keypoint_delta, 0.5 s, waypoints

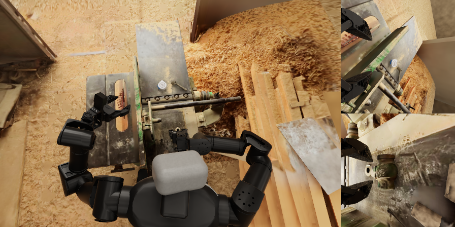R 54 1150 308, -4 87 49, -100 0 -9, 47. L -234 974 420, 47 57 67, 82 0 -57, 77. Camera 1174, 1 94 34, 100 -1 0

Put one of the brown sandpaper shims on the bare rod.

R481435499498534413491526400 L500500500504500498496500502
